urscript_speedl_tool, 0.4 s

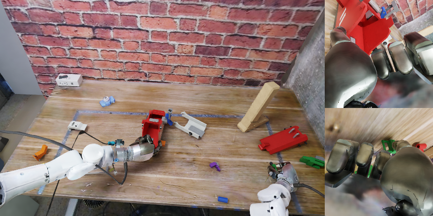R 492 858 441, -5 70 71, -100 0 -7, 9, tips 4 -152 240, 3 -168 242, 12 -136 156, 36 -137 150, 50 -146 133. L -60 805 550, 19 24 95, 98 0 -20, 74, tips -50 130 231, -50 219 227, -16 150 130, 6 152 125, 21 163 111. Camera 880, 0 74 68, 100 0 0

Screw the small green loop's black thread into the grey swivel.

speedl(in_tool([0.000, 0.001, -0.001, 0.00, 0.00, 0.00]), a=5) # right
rq_move(255) # right
set_thumb([0.000, 0.000, 0.000]) # right
set_index([0.000, 0.000, 0.000]) # right
set_middle([0.000, 0.000, 0.000]) # right
set_ring([0.000, 0.000, 0.000]) # right
set_little([0.000, 0.000, 0.000]) # right
speedl(in_tool([-0.002, 0.000, 0.001, 0.00, 0.00, 0.00]), a=5) # left
rq_move(175) # left
set_thumb([0.000, 0.000, 0.000]) # left
set_index([0.000, 0.000, 0.000]) # left
set_middle([0.000, 0.000, 0.000]) # left
set_ring([0.000, 0.000, 0.000]) # left
set_little([0.000, 0.000, 0.000]) # left
